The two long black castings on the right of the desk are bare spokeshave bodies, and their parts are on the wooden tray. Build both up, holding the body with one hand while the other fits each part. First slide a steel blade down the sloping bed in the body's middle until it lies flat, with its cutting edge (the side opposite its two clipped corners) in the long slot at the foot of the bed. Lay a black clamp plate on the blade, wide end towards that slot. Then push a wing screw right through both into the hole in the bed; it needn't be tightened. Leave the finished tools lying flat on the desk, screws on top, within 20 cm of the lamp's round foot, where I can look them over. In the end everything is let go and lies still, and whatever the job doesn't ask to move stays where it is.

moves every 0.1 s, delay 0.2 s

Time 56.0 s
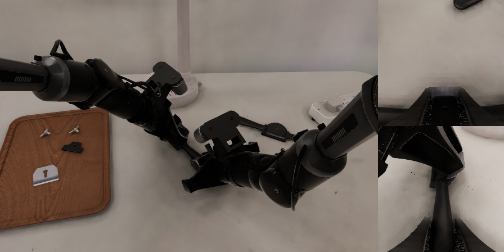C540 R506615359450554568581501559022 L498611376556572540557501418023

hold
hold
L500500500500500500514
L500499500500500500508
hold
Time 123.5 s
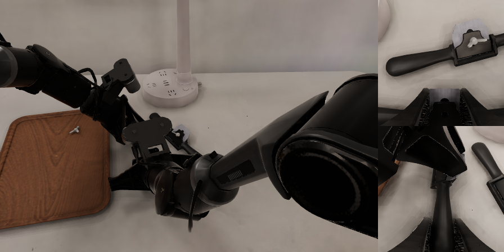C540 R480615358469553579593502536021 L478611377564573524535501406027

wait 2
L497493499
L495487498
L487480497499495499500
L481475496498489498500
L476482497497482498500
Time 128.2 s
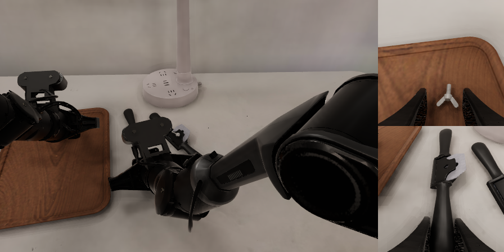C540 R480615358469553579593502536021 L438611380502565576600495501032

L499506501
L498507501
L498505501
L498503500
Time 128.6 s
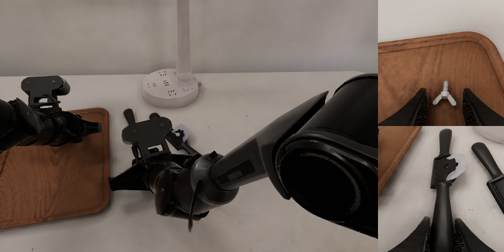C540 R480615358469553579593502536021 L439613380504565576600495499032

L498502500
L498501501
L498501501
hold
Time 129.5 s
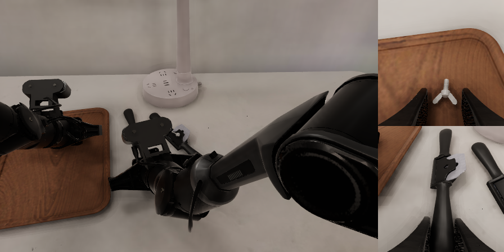C540 R480615358469553579593502536021 L439615380504564576600495499029

L499500500500500500495
L499500500500500500495
L499500500500500500495
L499500500500500500495
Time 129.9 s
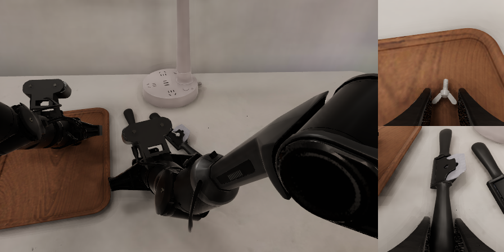C540 R480615358469553579593502536021 L440615381504564576600495498023

L499500500500500500495
L500500500500500500495
L500500500500500500508
hold
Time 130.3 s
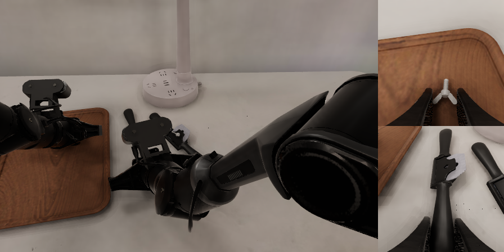C540 R480615358469553579593502536021 L439615381504564576600495498021

hold
hold
R500500500500500500505 L500494500499500501504
L500488500
L502478499
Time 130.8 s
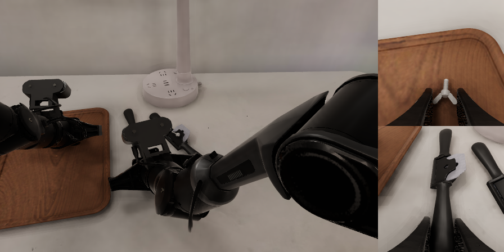C540 R480615358469553579593502536021 L439615381504564576600495499021

L505468500499502500500
L512463500499509498500
L518463499498516496500
L522471497497521495500
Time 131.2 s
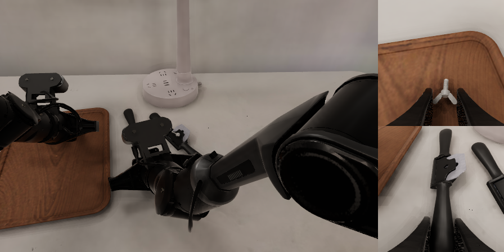C540 R480615358469553579593502536021 L439610379504566575600497498021

L524478496496524496500
L526485495496526498500
L527488494496526498500
L527489494495525499500
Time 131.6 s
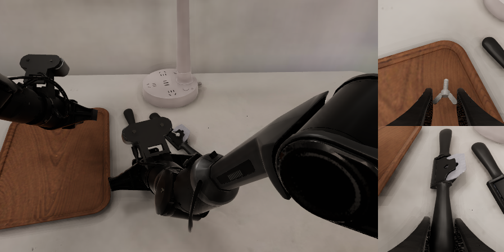C540 R480615358469553579593502536021 L444603378521570569597493477021

L525493494494526502500
L524497493493526505500
L522500492492525506500
L521500491492523507500
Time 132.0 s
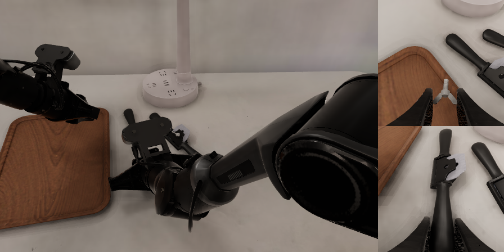C540 R480615358469553579593502536021 L451600377538573557588491453021

L521500491492522509500
L521500491493522511500
L522500490493522512500
L522501489493521514500
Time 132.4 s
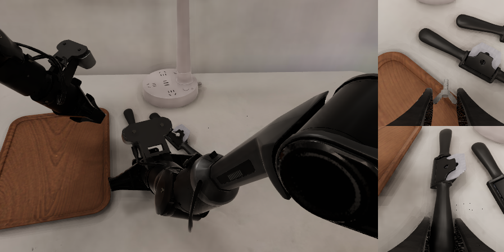C540 R480615358469553579593502536021 L456601376543580541574494433021

L521501490493519515500
L520502490494518517500
L519503490494517518500
L517505491495514517500
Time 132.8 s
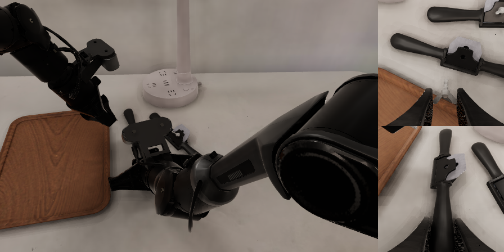C540 R480615358469553579593502536021 L462601374538589526558500418021

L516506492496512516500
L511504494497508510500
L508505495498504506500
L507505496498502503500
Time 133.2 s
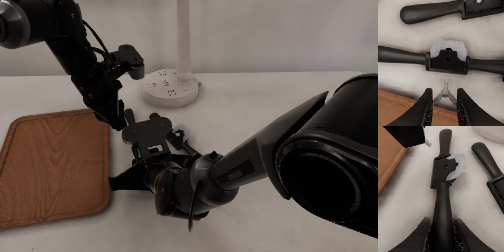C540 R480615358469553579593502536021 L467604372524595517544505410021

L506505498
L507505498
L508503498
L509502498
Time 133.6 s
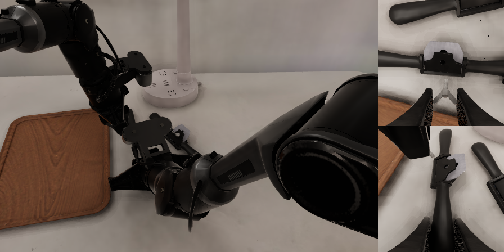C540 R480615358469553579593502536021 L468606372521597516542506409021

L509502499
L508501499
L507499500
L506497500
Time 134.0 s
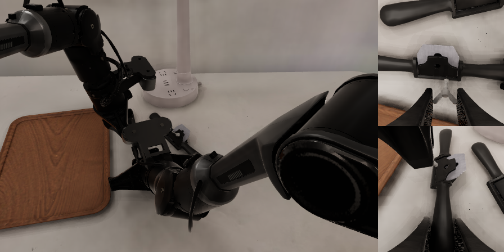C540 R480615358469553579593502536021 L469608371520597514542505409021

L505497501
L504497501
L504497501
L504497500
L503498500
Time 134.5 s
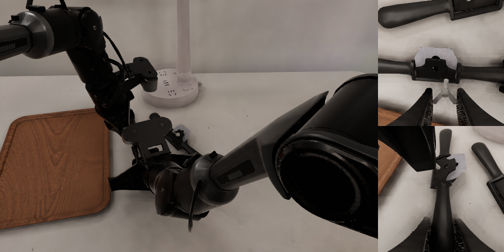C540 R480615358469553579593502536021 L470608371520597514542505409021

L502498500
hold
hold
hold
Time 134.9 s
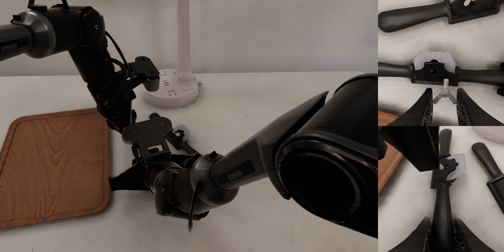C540 R480615358469553579593502536021 L471608371520597515541505409021

hold
L499501501
L499503503
L499504505
L499507506
L499508504
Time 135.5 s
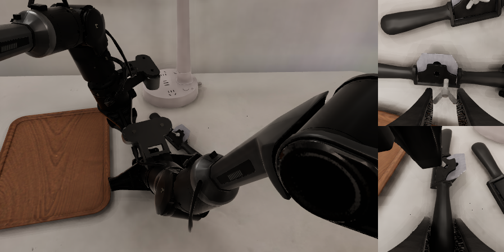C540 R480615358469553579593502536021 L471608372521597516541506409021

L499508502
L499507501
L498506501
L498505499
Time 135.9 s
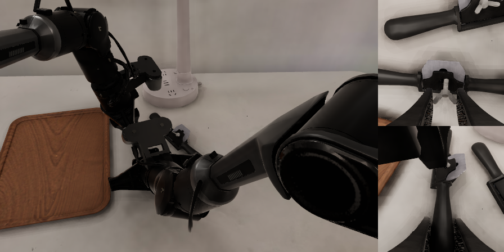C540 R480615358469553579593502536021 L472609374521596516541506409021

L498505499
L498505498
L498505498
L498505498
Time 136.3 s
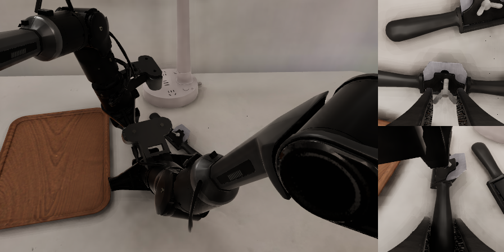C540 R480615358469553579593502536021 L472609374521596516541506409021

L498505498
L498505498
L498504498
L498504498
L499504498
L500503498
hold
L500498499
L500498499
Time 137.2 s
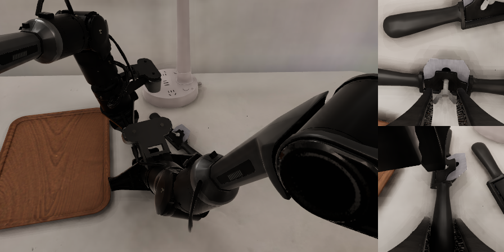C540 R480615358469553579593502536021 L471611374521597515541505409021

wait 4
L501498500
L502498500
L502497501
L503497502
L504497502
L504497502
L504497502501501500500
L505498502
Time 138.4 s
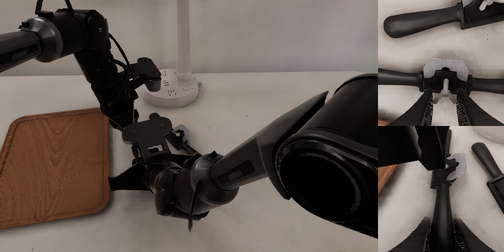C540 R480615358469553579593502536021 L471610374520597515541505409021

L505498503
L505498503
L504499502
L503500502
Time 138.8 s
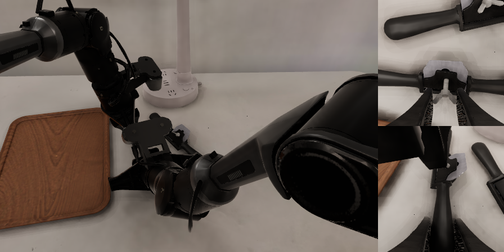C540 R480615358469553579593502536021 L472610374521597515541505409021

L503500502
L503500502
L503500502
L502500501
hold
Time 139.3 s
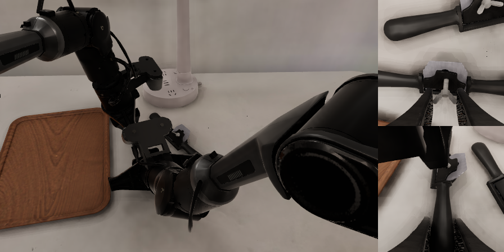C540 R480615358469553579593502536021 L472610374520597514541505409021

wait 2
L501500501
L501500502
L501500502
L501500503
L500500502
L500498501
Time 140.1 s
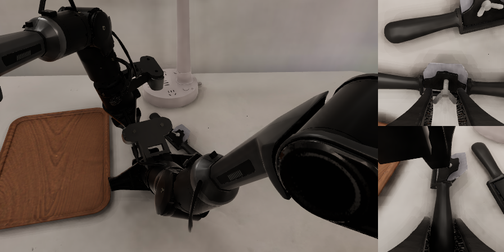C540 R480615358469553579593502536021 L472610375520597515540506409021

L499498501
L499498501
L498498500
L499498500
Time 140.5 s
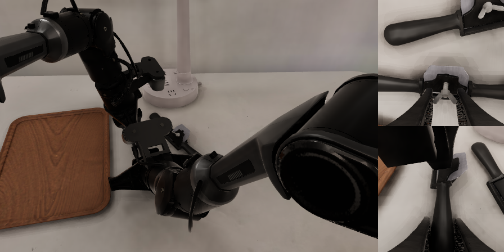C540 R480615358469553579593502536021 L473610375520597515540506409021

hold
hold
hold
hold
hold
L498499501
L498499501
L498499501
L498498501500499499500
L498498501
L498499501
L499499501
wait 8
L500501500
L500502500
L500503500
L500504500
L500505500
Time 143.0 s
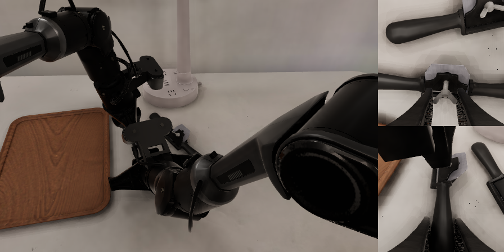C540 R480615358469553579593502536021 L472610375521597515541505409021

L501504501
L501504501
L501503501
L501503501
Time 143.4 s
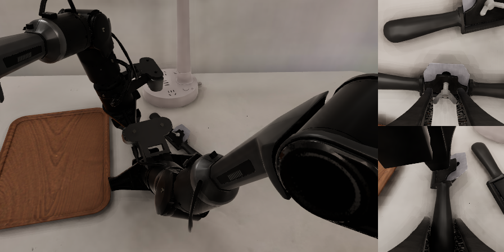C540 R480615358469553579593502536021 L472611375521597514541505409021

L501503500
L501503500
L501502500
hold
hold
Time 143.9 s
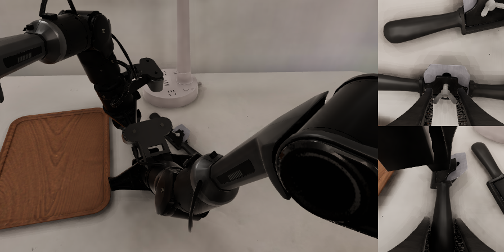C540 R480615358469553579593502536021 L472611375521597515541505409021

hold
L501502500
L501502500
L502503501
L503504501
L503504502
L503505502
L503504501
L502503501
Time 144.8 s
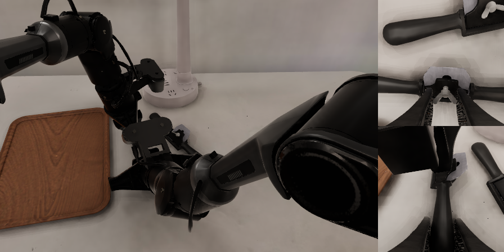C540 R480615358469553579593502536021 L473612375521597515541505409021

L502503501
L501503501
L501503501
L502503501
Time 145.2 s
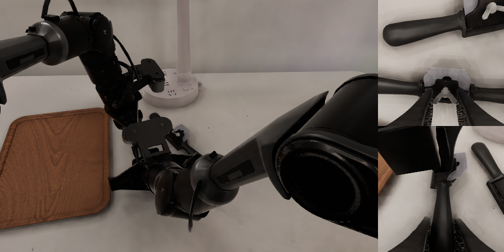C540 R480615358469553579593502536021 L473612375521597515541505409021

L501503500
L501503500
L500503500
L500502500
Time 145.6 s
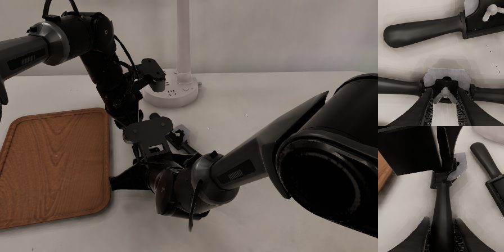C540 R480615358469553579593502536021 L473612376521597515542505409021

L500502500
L500502500
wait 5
L501502500
L501502500500500501500
L502503500
L502503500499500502500
L501503500
R498501498 L500503499
R498501498 L499503498
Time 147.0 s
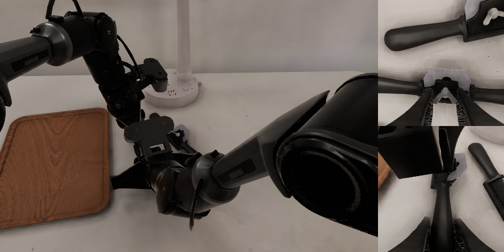C540 R481615359469553579594502535021 L474612376520597516541506409021

R498500498 L499503498
R498500498 L499503498
R498501498 L499503498
R498500498 L499503498
R498500498 L499503498
R498501498 L499502498
L498501499
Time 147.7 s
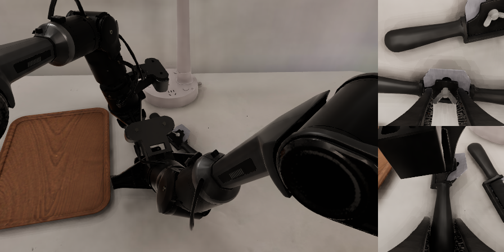C540 R481615359469553579594502535021 L474612376520597515541506409021

L498501499
L498501499
L498501499
L498501499
L499501499
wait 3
L499500500500500500514
L500500500
L500500500500500500507
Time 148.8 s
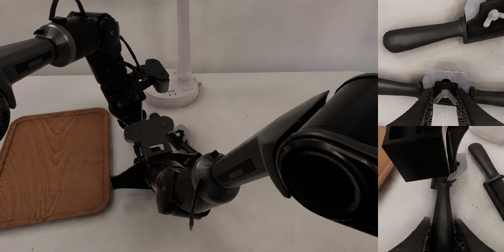C540 R481615358469553579594502535021 L474612376520597515541506409023

L501498500
L502498500
L502498500
L501498500
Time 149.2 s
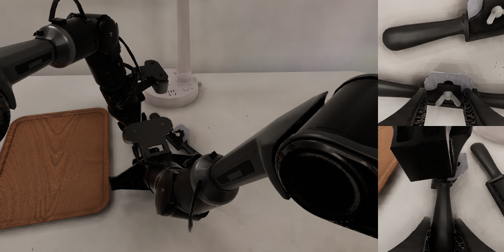C540 R480615358469553579593502536021 L474613376519597515542506409033

L500496499
L498494499
R501500501500500500521 L495491498
R501500501500500500521 L492487497
R502500502500501500513 L490483497
R505499504 L490478498
R506492505 L487473498
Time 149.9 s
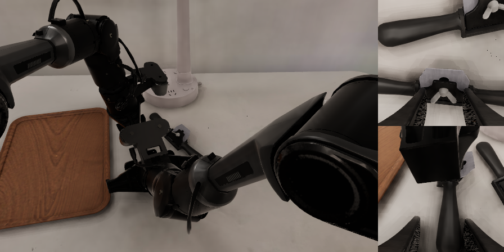C540 R479615357467554578593502538041 L473613375519597513542504409032

R506486504 L485469498
R505476503 L483466497503500499514
R505467502 L482466495503500499514
R509464497500502501509 L485469495503500498516
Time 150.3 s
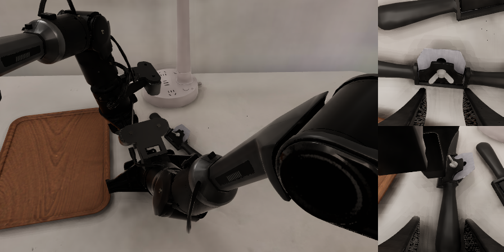C540 R479614357468554578593501538041 L469611372518598512541503409035

R512467493500502501509 L487473496503500498509
R513473491499502501505 L491475499504500498505
R510482493 L495478502504500498500
R509485493499501500507 L496478504505500497506
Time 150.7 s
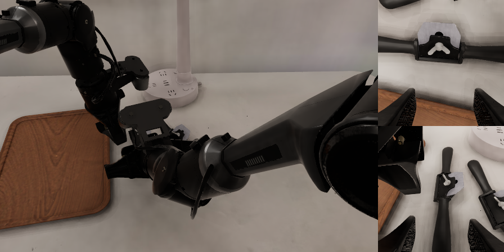C540 R481604355468553578593501537050 L464607369517598510541503409053

R508487493500501500507 L497478505505500497506
R507487494 L497479505505499498500
R506487495 L497479506505499498500
R506488496 L498479505505499498500
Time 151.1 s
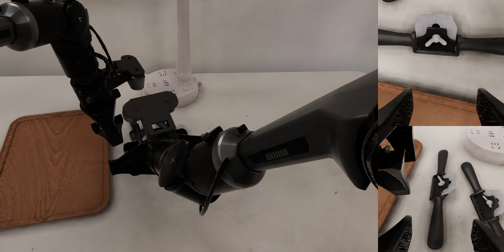C540 R484600353469554578593501537056 L463606368517598510541502409058

R504490496 L498480506505500498500
R504491496 L497480506505500498500
R504490496 L497480506505500498500
R504491496 L497480506505499498500
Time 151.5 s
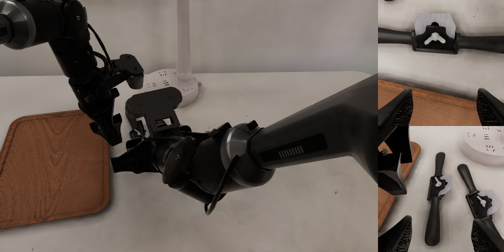C540 R485597352469554578593500536056 L463605367517598510541502409058

R503493498 L498481506505499498500
R501495499 L498481507505499498500
R501496499 L499481507505500498500
R501496499 L499481507505500498500
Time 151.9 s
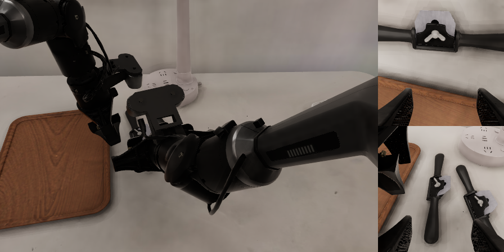C540 R486596351469554579593500536056 L462605367517598510541502409058

R501496499 L499484506504500498500
R501497500 L500490504503500498500
L501495503
L501498502
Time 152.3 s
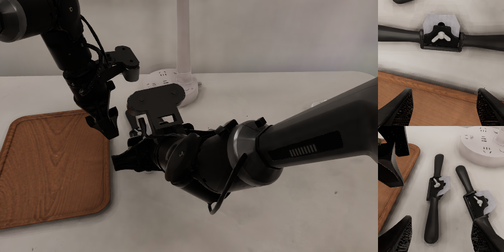C540 R486595351469554579593501536056 L462601368518597513541505409058

hold
hold
hold
hold
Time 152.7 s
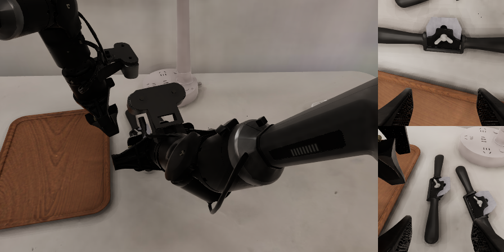C540 R486595351469554579593501536056 L462600369519597515541505409058

hold
hold
hold
hold
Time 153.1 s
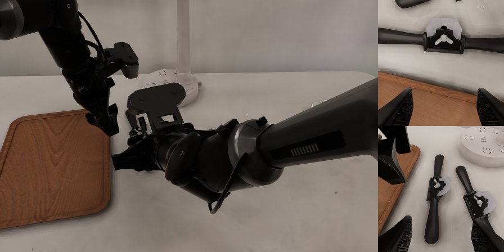C540 R486595351469554579593501536056 L462600369519597515541506409058

hold
hold
hold
hold
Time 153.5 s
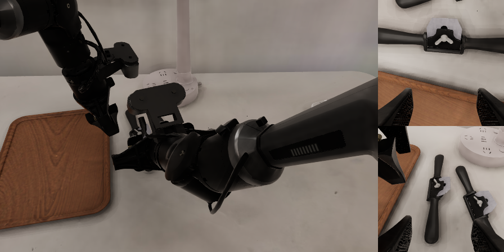C540 R486595351469554579593501536056 L462600369519597515541506409058

hold
hold
hold
hold
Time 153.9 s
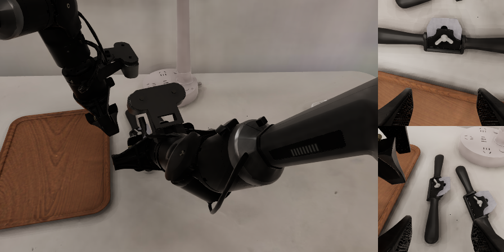C540 R486595351469554579593501536056 L462600369519597515541506409058

done
